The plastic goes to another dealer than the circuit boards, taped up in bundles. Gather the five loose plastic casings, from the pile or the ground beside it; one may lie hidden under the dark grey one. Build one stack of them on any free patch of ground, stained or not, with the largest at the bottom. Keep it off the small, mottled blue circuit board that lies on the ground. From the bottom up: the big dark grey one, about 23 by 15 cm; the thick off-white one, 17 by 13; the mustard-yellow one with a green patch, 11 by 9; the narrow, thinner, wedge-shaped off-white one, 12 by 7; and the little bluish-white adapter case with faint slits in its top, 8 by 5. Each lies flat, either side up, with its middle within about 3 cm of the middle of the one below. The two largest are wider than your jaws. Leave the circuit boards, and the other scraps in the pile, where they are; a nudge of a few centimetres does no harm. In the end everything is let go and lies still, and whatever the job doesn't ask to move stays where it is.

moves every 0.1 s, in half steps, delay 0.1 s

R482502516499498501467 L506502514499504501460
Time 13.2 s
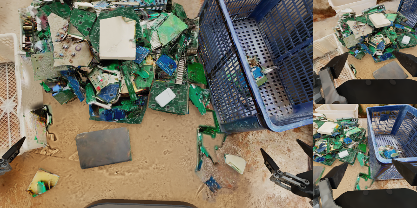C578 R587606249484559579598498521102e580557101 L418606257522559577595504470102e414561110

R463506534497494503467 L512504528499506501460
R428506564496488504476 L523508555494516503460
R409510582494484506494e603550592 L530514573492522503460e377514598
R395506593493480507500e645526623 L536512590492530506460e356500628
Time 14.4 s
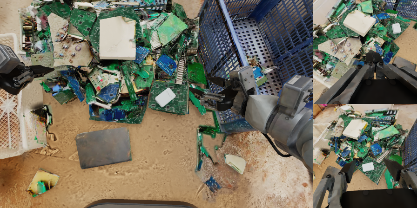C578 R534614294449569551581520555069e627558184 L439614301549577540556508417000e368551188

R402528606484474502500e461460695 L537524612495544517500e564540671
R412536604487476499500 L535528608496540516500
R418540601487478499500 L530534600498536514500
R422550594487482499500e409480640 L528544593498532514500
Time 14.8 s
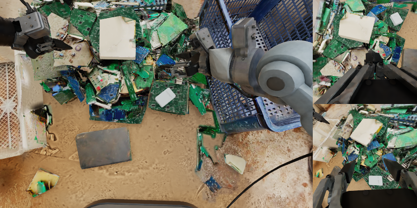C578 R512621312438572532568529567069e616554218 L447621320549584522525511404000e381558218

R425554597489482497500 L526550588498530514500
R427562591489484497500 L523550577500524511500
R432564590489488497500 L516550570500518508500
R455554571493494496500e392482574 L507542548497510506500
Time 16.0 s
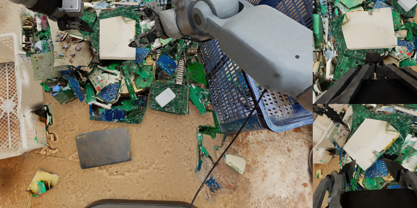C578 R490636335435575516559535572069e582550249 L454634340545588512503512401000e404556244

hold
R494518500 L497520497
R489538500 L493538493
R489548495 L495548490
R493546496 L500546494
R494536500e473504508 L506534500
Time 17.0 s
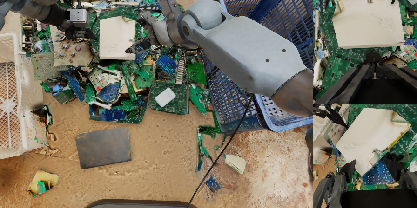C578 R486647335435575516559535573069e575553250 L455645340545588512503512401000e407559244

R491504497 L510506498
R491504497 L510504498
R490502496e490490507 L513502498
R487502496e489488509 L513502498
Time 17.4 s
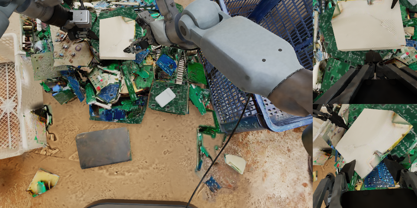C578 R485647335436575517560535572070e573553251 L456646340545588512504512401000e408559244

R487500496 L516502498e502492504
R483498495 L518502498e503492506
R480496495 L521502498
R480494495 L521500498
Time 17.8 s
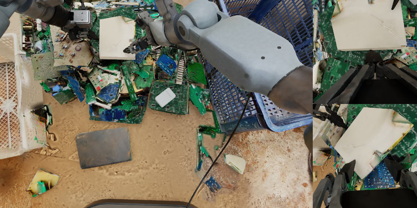C578 R485648335436575517560534572070e573552251 L456646340544589513504512401000e408558245

R481492493 L521498498
R481488493 L521494498
R481482493 L521488498
R484468493499496504500e509476508 L523472497
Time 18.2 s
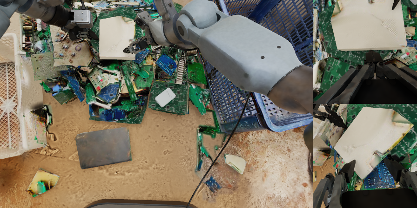C578 R485648336437576517561534572070e573551252 L456646340544589513505512401000e407558245

R484454493497496506500e516468509 L525460496
R489436495 L528440499
R490426490 L530428498
R486446492 L525448499
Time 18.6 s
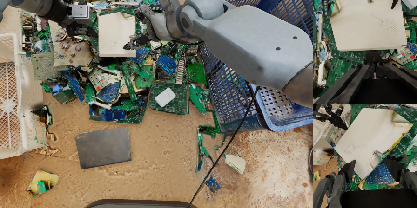C578 R486638335437576516560535572070e576546253 L458637340543589512505511401000e405556244

R481474493 L521476501
R480490489 L520494497
R480492489 L518496495
R480492489 L518496495
R480492489 L520496497
R481492491 L520496497
R481492491 L521496495
R483492492 L521496495
R483492492 L521496495
R483492492 L521494495
R483492492 L521494495
R483492492 L521496495
R483492492 L520496497
R483492492 L520496497
R483492492 L521496495
R478492468 L516496474501504499500
R473492447 L511496450
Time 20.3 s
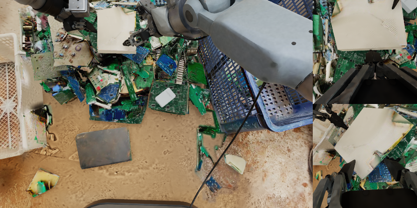C578 R486636335437576517560535572071e580544252 L457634340543589513505512401000e402555243

R467492413500498503500 L508496419499506499500
R466492393 L504496399
R461492378497496500500e553492476 L503496390
R463492379e543488480 L503496390
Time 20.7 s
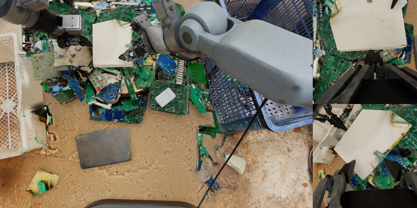C578 R482636320437576518561534571071e590545247 L454635324542590512504511401000e390556232

R466490382 L505496390
R466492382499498501500 L507496388500506497500
R464494381 L504496385499506499500
R464490381499498501500e521498487 L504496385499506499500
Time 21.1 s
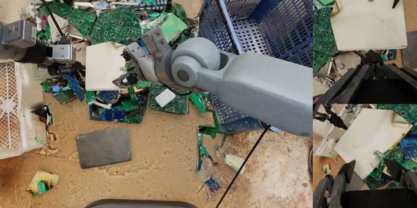C578 R478636299439577517562533571071e597545243 L450635304542590512504512401000e377553216

R466492382497498500500e514498491 L505498387498506496500
R467496381 L505504387498506496500
R466506382499496501500 L505512387498506496500e467470427
R467516381497498500500 L507520385498506496500e471468431
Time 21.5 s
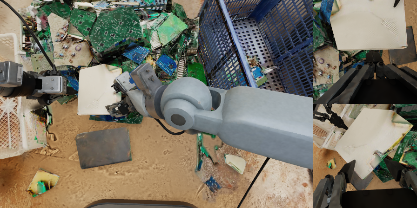C578 R474636278441579518563532570071e600547240 L446636283541590512503511401000e367546201

R467526386 L507532388497506497500
R467534389497498500500 L507538391496506496500
R469544393 L508548395497504494500
R467548395 L507554397496504496500
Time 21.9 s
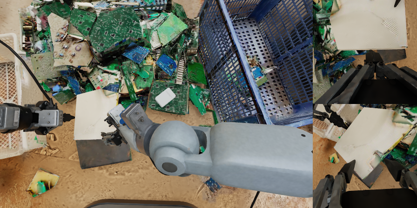C578 R470644258443580518565531570071e599554237 L442644264541590511502512401000e363538190

R470558403497498500500 L510562399496506496500
R472564410 L510568408497506494500
R472574422497498500500e473572461 L512578418496504496500
R475580430e473574455 L514584425496502496500
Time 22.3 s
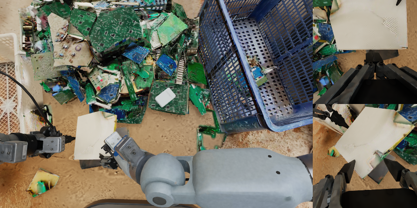C578 R466659239444581517565530570071e594566233 L438660246540591510500511401000e362536186

R479584447 L518586443497502494500
R479584458497500503500 L519588454497502494500e518566484
R484574474 L520574470497502494500e519566485
R484560482499500501500e477538472 L523562478497500494500
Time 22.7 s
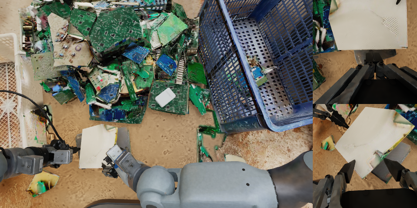C578 R465675232445582516566530569071e589576227 L437676239540591509499510400000e363544184

R486544492e482530475 L524544489
R484534493 L522536491500500494500
R486524498 L524526495500502494500
R486518498 L525522494500502494500
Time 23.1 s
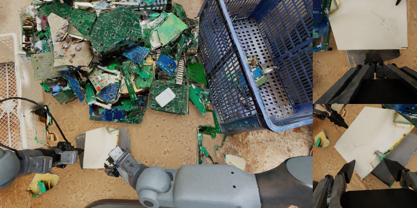C578 R465686231446582516566530568071e586581223 L437687237540591509500510400000e366552183

R484512496 L524514495500502494500
R484508496 L524510495
R493502496 L518502495
R501496496 L511498497500502494500
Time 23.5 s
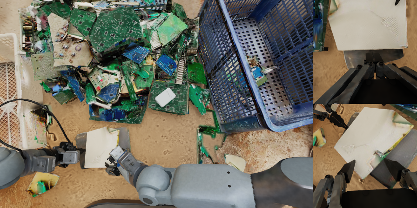C578 R465689231446582516566530568071e585582223 L437690237540591509500509400000e368554183

R510494495 L501494496
R518494495 L490494496
R524492501e527496487 L483492498
R528492505e527494487 L479490499
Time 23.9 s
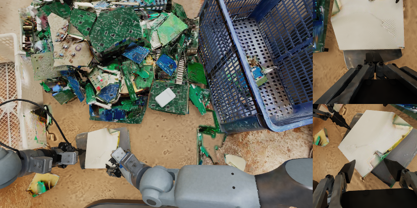C578 R466687230444581516565532569070e587581222 L437689236542590508499509400000e367553183

R517496502 L487494499
R508502500
R507506501 L504500498
R507506501 L504500498
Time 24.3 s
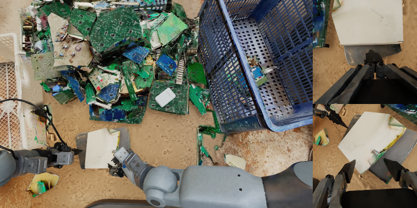C578 R468686230443581516565532569070e590580221 L434688236542590508499509400000e366551183

R507506501
R510506501
R507506501
R507504501
hold
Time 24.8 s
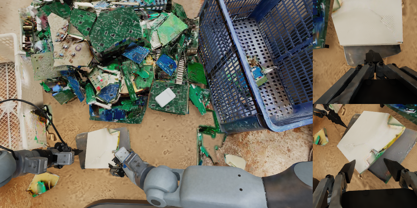C578 R469686230444581516565532569070e590580221 L434688236542590508499509400000e366551183

hold
hold
hold
R500488500 L500486500
R500476500 L500474500
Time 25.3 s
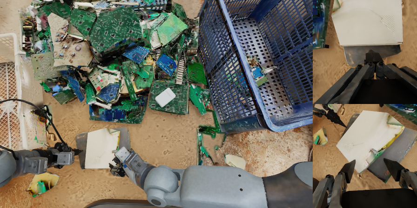C578 R469686230444581516565531569070e591580221 L434687236542590508499509400000e366550183

R504446501500500500517 L493446493499492501540
R511426503501500499517 L491426483499486501540
R550438500501498499513 L477440448497466503540
R585460495501496499500e583458465 L467464416494444503540
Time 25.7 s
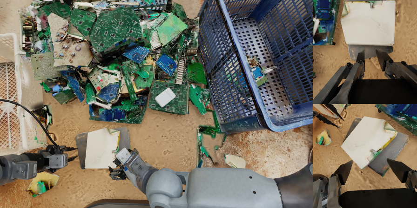C578 R473677230445582516566530569085e597576220 L432677235541590513510510401033e362540182

R620486493503498494500e595452447 L448496395489436503540
R621492488501498493500 L441512405487434502540
R626498487500496492500 L426526430489432503534
R627498491503496491500e576438443 L418534447489430503521
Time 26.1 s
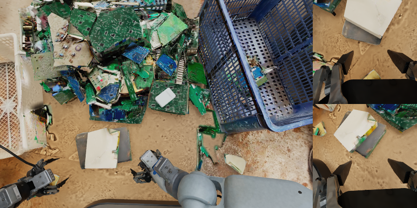C578 R497674228449584516565526571087e614565212 L421675220530592526555505417086e360527180

R631500492504496490500e572438433 L404542456490430502509
R630502488501498490500 L397548458492434500500
R627502491503498489500 L411540463493456502500
R629504492504496490500 L430530472496478502500
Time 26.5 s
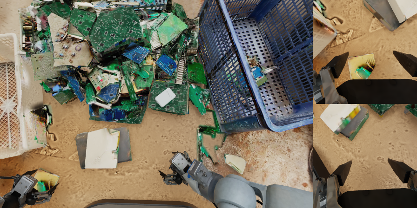C578 R524675226455588517565519574087e627552200 L404683212517593531588500452100e360528179

R629506492504496490500e539442435 L463516487499492501500e501504487
R634512495504496487500e532448434 L483508492e501502487
R633514494503498489500
R633516494504498490500
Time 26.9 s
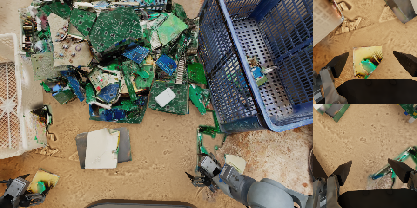C578 R550676225461590518563512577087e635540189 L398686210514594532591500459100e360529177

R636520493504498490500
R637520492503498489500
R639520496503498489500
R636520496504498490500
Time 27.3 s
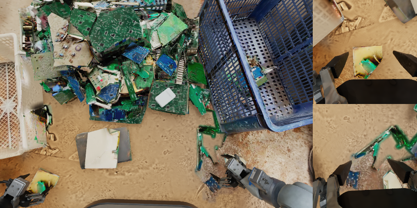C578 R580680223467593519562506578087e638531181 L398686210514594531591500458100e360529177

R636522496504498490500e505486472
R634522492503498491500e502492474
R603516493501500493500
R576512495
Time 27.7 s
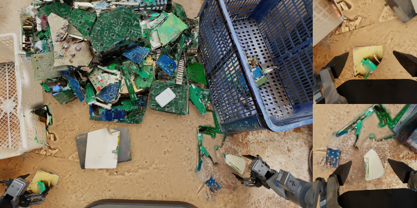C578 R602683222472594521561501580087e639529177 L398686210514594531591500458100e360529177

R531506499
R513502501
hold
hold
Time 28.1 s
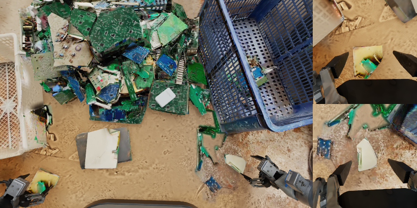C578 R609684221473594521561500579087e639528176 L398686210514594531591500458100e360530176

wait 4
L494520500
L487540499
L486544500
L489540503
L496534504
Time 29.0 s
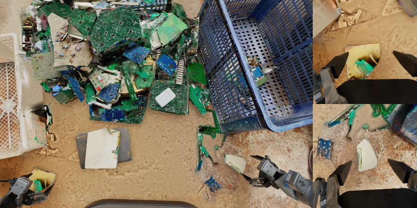C578 R609684221473594521561500579087e639528176 L396693209514594531591500458100e361535174

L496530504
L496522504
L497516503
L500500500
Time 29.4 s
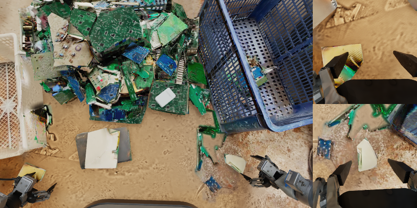C578 R609684221473594521561500579087e639528176 L396697209514594531591500458102e362539172

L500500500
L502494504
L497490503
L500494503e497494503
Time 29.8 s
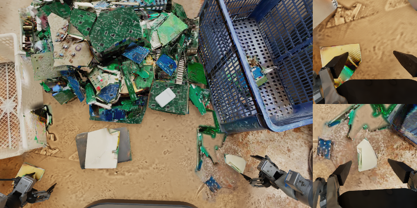C578 R609684221473594521561500579087e639528176 L396696209514594531591500458101e362539172

hold
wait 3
L501486501
L501476501
L490460505501500499500
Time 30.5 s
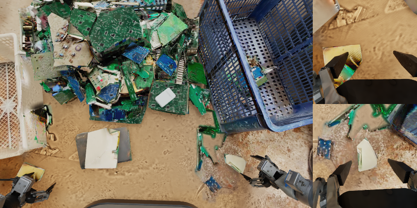C578 R609684221473594521561500579087e639528176 L396695209514594531591500458101e362537173

L482450508503500497500
L450468521508496497500
L429490532511492494500
L420502526507494498500
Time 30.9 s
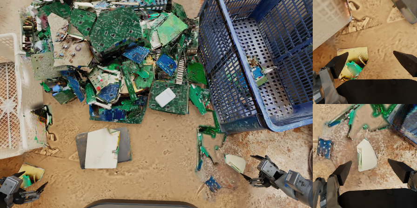C578 R609684221473594521561500579087e639528176 L390687213516592536592499461101e360530176

L430502522506498503500
L465500514
L485502505
hold
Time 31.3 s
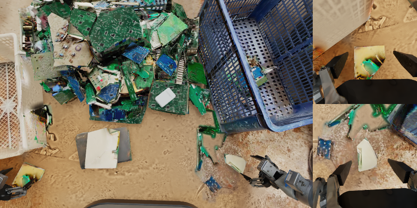C578 R609684221473594521561500579087e639528176 L380687216515591539593500462101e360530176

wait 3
L499512501
L499524501
L497534500
L496538502
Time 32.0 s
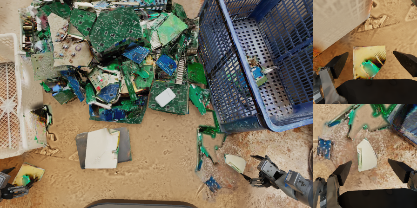C578 R609684221473594521561500579087e639528176 L380691216516590540593500462101e361533175

L496534502
L494530500
L494522500
L494518500
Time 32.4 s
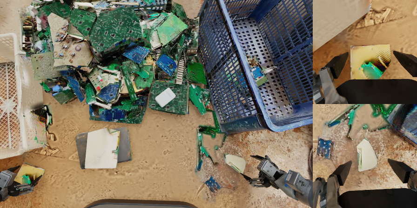C578 R609684221473594521561500579087e639528176 L380698217516590540593500462101e362540172

L497512500
L497510500
L499504499499500499479
L499502499499500499479
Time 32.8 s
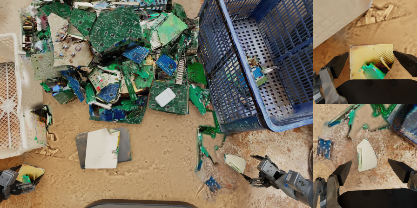C578 R609684221473594521561500579087e639528176 L380699217516590540593500462099e363542171

L497500500500500500485
L497500500499500501488
L496494499499500501488
L497488500500500500488
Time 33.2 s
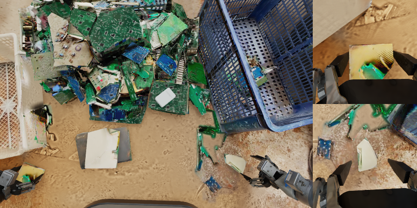C578 R609684221473594521561500579087e639528176 L380699217516591539593500462093e363541171

L500472500
L503460500
L504442498
L508430497
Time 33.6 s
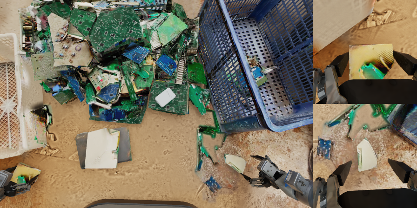C578 R609684221473594521561500579087e639528176 L379693217516591539593500463093e361536174

L510456495
L510488493
L507502493
L504500496
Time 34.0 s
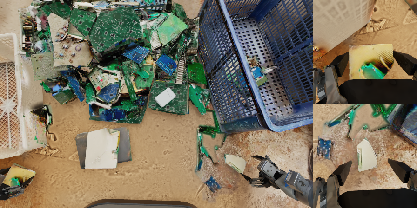C578 R609684221473594521561500579087e639528176 L379686217516590539593500462093e360528177

L503500497
L503500497
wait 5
L523496499
L544492500
L588484500
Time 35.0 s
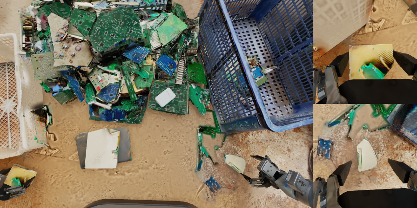C578 R609684221473594521561500579087e639528176 L382685217516591539593500463093e360528177

L615478501500500500490
L637474509
L642474516501502499490
L637476533
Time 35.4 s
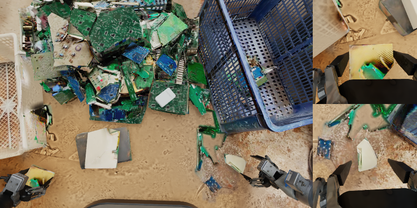C578 R609684221473594521561500579087e639528176 L402682217514591539593502463093e360529177

L636478543
L628480560
L623484567503500500490e530592457
L617488580e541608459
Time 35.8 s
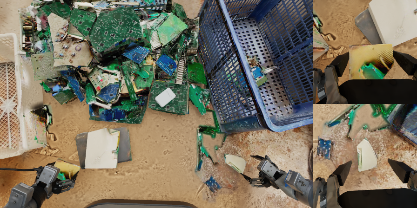C578 R609684221473594521561500579087e639528176 L428679224513591538592502462093e363542172

L610488585
L600492589
L600494589506498500490
L574516567
